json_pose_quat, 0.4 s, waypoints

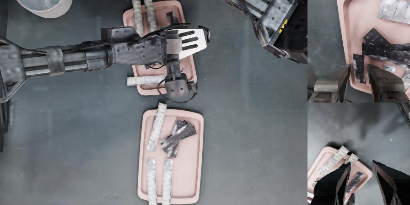R 301 35 72, 3 4 -100, 77 -63 0, 34. L 187 -37 22, 31 -19 -93, -19 95 -25, 28. Camera -8 -11 854, 5 3 -100, 2 -100 -3
{"right": {"position": [0.301, 0.035, 0.072], "rotation": [0.012, -0.903, -0.428, -0.024], "gripper": 0.034}, "left": {"position": [0.187, -0.037, 0.022], "rotation": [0.145, -0.115, 0.976, -0.112], "gripper": 0.028}}

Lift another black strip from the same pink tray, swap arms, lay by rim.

{"right": {"position": [0.293, 0.035, 0.071], "rotation": [0.012, -0.894, -0.447, -0.024]}, "left": {"position": [0.167, -0.032, 0.057], "rotation": [0.144, -0.105, 0.979, -0.104], "gripper": 0.027}}
